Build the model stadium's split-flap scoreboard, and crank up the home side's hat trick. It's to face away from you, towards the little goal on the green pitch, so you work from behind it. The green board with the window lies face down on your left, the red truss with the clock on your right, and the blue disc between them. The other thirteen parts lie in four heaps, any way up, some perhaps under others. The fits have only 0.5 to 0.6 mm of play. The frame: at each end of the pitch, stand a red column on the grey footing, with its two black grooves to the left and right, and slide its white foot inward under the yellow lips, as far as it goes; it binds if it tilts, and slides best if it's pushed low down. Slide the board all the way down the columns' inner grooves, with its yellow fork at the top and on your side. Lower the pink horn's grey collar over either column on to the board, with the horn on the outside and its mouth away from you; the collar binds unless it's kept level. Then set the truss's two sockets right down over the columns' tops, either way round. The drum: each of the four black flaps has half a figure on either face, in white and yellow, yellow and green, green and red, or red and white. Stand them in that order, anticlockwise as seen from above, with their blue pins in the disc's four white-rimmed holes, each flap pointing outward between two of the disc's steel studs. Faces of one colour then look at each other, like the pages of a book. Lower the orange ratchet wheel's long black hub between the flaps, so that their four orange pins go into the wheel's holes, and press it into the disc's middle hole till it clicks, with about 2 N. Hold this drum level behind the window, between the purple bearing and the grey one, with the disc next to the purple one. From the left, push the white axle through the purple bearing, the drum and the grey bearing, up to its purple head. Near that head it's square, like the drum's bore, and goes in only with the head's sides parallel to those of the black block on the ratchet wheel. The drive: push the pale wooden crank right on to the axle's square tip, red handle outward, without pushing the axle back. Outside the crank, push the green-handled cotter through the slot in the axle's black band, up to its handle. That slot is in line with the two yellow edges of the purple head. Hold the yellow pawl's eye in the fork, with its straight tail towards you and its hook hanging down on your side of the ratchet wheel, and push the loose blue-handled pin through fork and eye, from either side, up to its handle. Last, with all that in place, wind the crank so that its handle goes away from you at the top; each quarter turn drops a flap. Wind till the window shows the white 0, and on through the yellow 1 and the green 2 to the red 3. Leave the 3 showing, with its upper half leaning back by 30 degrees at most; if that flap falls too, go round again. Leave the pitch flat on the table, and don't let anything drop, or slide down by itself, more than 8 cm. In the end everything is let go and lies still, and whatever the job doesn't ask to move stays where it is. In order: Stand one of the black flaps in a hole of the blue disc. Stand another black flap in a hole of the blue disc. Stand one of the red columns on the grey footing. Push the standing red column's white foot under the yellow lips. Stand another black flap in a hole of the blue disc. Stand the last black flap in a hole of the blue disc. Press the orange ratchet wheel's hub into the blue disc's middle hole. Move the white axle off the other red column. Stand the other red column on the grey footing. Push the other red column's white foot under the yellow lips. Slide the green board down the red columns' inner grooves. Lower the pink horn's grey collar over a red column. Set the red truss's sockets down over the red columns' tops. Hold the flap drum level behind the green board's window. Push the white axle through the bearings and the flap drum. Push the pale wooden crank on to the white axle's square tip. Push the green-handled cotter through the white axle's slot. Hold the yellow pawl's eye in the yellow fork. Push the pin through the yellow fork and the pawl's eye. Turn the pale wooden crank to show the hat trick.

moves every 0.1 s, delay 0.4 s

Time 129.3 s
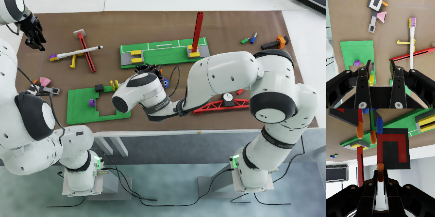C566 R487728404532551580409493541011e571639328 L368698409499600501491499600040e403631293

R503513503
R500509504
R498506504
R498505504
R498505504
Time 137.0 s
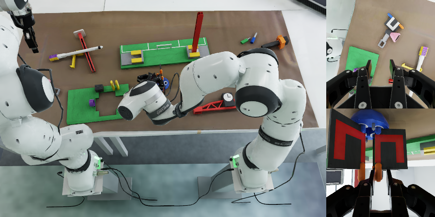C566 R488747405531551580407498537022e564644334 L355706409488595473458520589036e398631315

R563464488497519525500 L463567515484480527500
R580468496496523532500 L466568515485482527500
R593471502496526535500 L468568514486484527500
R599472504496528536500 L468568514487486527500
R599473502496530536500 L471563514488488524500
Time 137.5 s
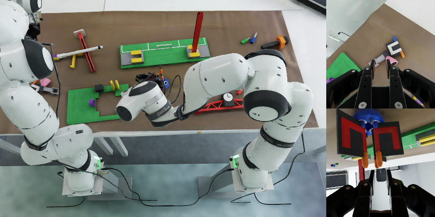C566 R488739400530554579411486543022e570640328 L339730413477578442426524562026e388641344

R596474499496531536500 L474557513490490522500
R593476498496533535500 L479541512493493518500
R590477498495534534500 L483527512495496515500
R588478498494535532500 L489509510497498511500
R585479499494536531500 L493497508499500508500
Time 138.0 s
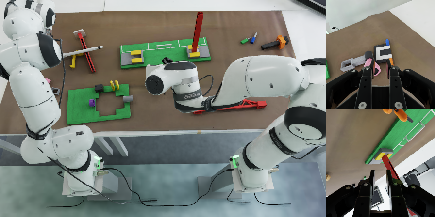C566 R517729406527571566442457569022e595631313 L329757414472559424410511542026e382660367

R582479499494537530500 L495491507500501506500
R579479499494538529500 L496490505500501505500
R578479499493539527500 L496491503500501505500
R578479498491540526500 L497493502499501505500
R577478498490541524500 L498495501499502504500e511499502
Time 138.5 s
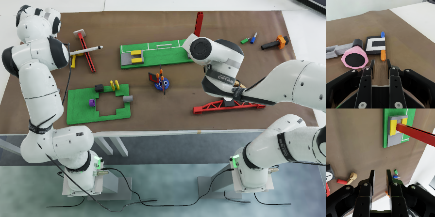C566 R549719411522584549497450587022e615633296 L325769416471551419407504536026e380675377

R575475500489542522500 L499497501e511499502
R573473502489542520500
R571473503488543519500 L501502499
R569473506487543517500 L501505498
R568475509485543516500 L500505497501499497500
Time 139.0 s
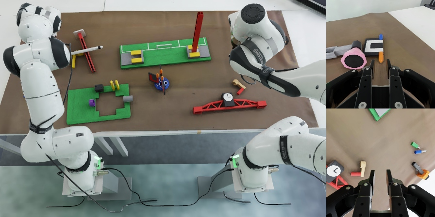C566 R581712416514594532553466578022e622636288 L324766417468549419407500537026e381675377

R560477512485540513500 L500504498501499497500
R553479514486536511500 L501503499501499497500
R537484513488528508500
R523487510490521507500
R507491506493512506500
